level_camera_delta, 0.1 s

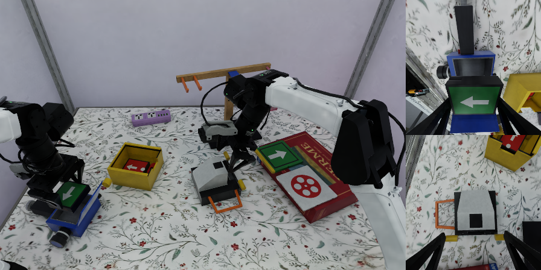R 58 527 513, -43 89 -14, -29 1 96, 93. L -349 534 401, 5 100 0, 26 -2 97, 74. Camera 647, -1 65 76, 100 1 0

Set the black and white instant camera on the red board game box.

R500496501502501501501 L491516500499497504486
